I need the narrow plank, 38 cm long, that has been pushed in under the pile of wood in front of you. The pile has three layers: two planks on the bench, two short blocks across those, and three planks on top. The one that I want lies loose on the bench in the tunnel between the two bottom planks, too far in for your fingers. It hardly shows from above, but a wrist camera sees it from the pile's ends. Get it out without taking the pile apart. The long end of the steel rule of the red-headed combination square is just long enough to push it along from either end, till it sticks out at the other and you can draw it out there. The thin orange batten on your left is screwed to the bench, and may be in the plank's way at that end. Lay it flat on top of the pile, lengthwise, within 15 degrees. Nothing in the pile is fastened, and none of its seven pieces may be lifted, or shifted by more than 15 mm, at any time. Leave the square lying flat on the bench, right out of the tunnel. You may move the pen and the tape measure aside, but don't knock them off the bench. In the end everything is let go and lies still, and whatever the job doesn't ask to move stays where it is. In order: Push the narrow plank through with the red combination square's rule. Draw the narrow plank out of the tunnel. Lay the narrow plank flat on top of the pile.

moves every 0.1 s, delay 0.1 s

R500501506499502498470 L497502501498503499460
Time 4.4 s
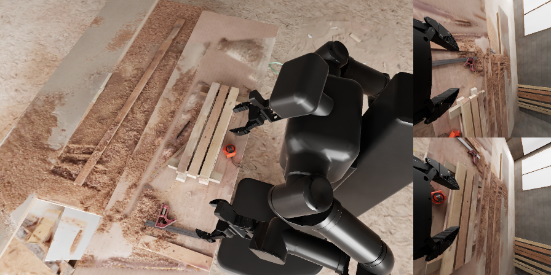C560 R520785437420559512516502599105e649712417 L489787331429561535544499590106e606713277

R499501512497504495470 L494505503496505499460
R496499525496507491474e488517518 L486506506493510499460e467515473
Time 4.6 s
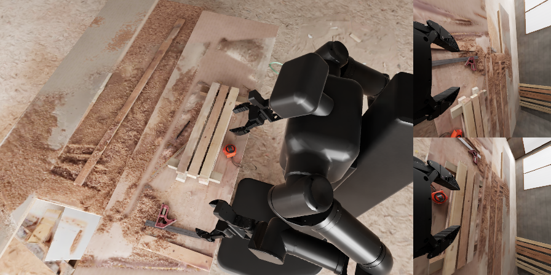C560 R521786438422562512518503598095e648713418 L489788331431563536546500589093e604714276

R494498534494509489487e478528523 L484510509491514497474e454519468
R491495539495509488500 L480509509490516497490
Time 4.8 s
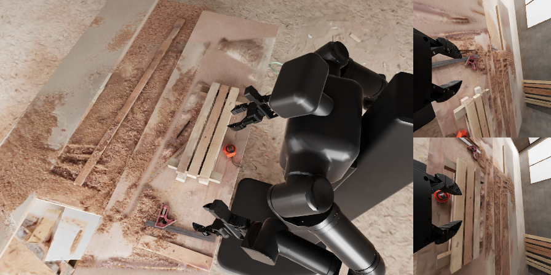C560 R521787442429569513524507597077e645717420 L487791332435567537553504585065e597717271

R490495542495510488500 L480509511490516497500
R488494542495511489500e439548511 L478509510490515498500
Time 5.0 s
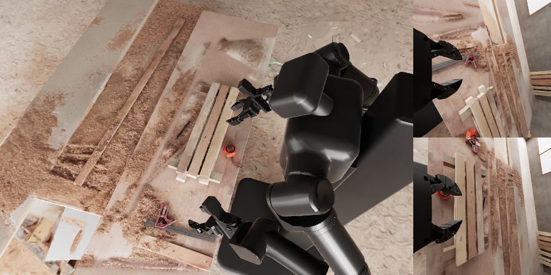C560 R521788449438577513531508595076e637725423 L484793333442572539563508577060e587721266

R489495543495511488500e425547512 L479510510490515497500
R490496544495511488500 L480511510490516497500
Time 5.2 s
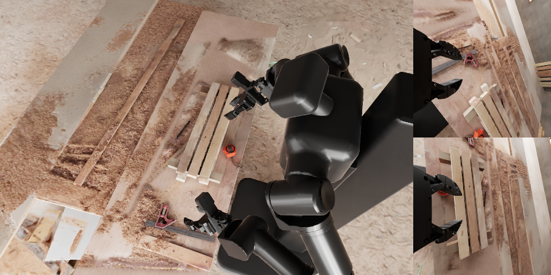C560 R520788456448584514539509592076e625734425 L480796335449576540571512569059e576725263

R487495543494512489500 L479510510489516498500
R496501548492513485500e458497567 L480511509489515497500
